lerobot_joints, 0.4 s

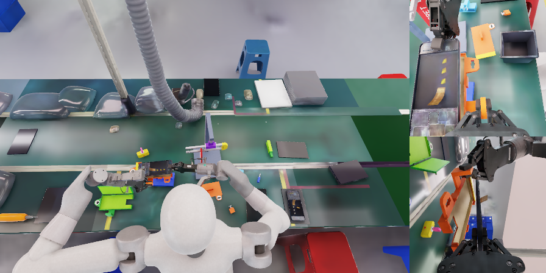R joints 33 32 -45 -107 -33 -32 22, 375 119 251, 12 99 -6, -2 7 100, 7. L joints -41 99 41 -120 -52 9 -64, 301 224 223, 15 -69 -70, -99 -6 -15, 8. Camera -97 -16 1244, 55 -3 -84, -4 -100 2
{"right_j1.pos": 33.4, "right_j2.pos": 31.8, "right_j3.pos": -44.5, "right_j4.pos": -107.0, "right_j5.pos": -33.5, "right_j6.pos": -32.5, "right_j7.pos": 22.0, "right_grip.pos": 10, "left_j1.pos": -41.3, "left_j2.pos": 99.4, "left_j3.pos": 40.8, "left_j4.pos": -119.5, "left_j5.pos": -52.1, "left_j6.pos": 9.5, "left_j7.pos": -64.4, "left_grip.pos": 11}

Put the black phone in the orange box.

{"right_j1.pos": 31.2, "right_j2.pos": 31.3, "right_j3.pos": -45.1, "right_j4.pos": -104.9, "right_j5.pos": -38.5, "right_j6.pos": -34.6, "right_j7.pos": 16.9, "right_grip.pos": 0, "left_j1.pos": -41.3, "left_j2.pos": 99.4, "left_j3.pos": 40.8, "left_j4.pos": -119.5, "left_j5.pos": -52.1, "left_j6.pos": 9.5, "left_j7.pos": -64.4, "left_grip.pos": 0}
